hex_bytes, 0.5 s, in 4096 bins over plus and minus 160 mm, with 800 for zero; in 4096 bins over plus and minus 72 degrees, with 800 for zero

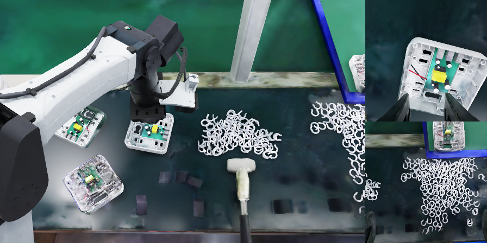R 371 405 250, 2 88 47, 100 -1 -2, 98. L -79 640 324, 3 100 4, 6 4 -100, 33. Camera 712, -2 90 43, 100 2 0

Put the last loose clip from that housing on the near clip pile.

80080080080080080000073B8069517DF7F2888A8A
